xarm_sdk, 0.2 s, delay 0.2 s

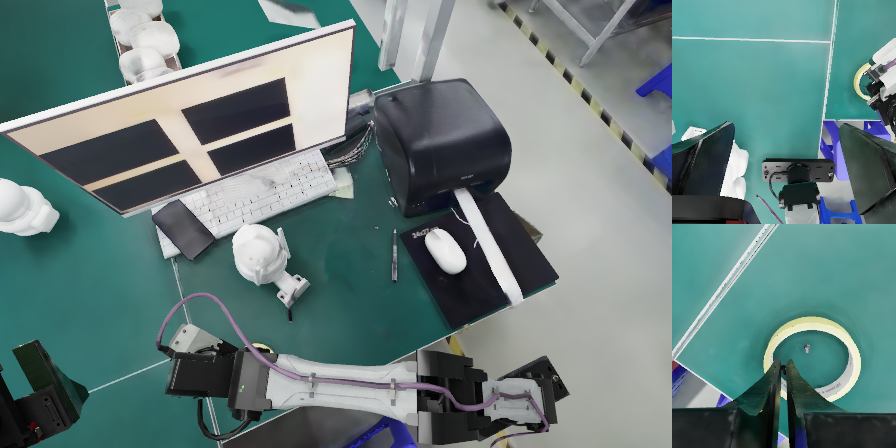R 251 174 50, 29 35 -89, 67 -74 -7, 5. L 282 354 303, 46 0 -89, 0 -100 0, 87. Camera 172 9 806, 36 -16 -92, -39 -92 1
right.set_servo_cartesian([250.5, 174.2, 49.9, -175.2, -26.4, 39.8])
right.set_gripper_position(45)
left.set_servo_cartesian([281.8, 353.8, 303.2, 179.7, -27.1, 0.4])
left.set_gripper_position(850)

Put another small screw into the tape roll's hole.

right.set_servo_cartesian([249.7, 156.1, 21.5, -180.2, -22.1, 40.9])
right.set_gripper_position(0)
left.set_servo_cartesian([281.7, 353.6, 303.3, 179.6, -27.1, 0.4])
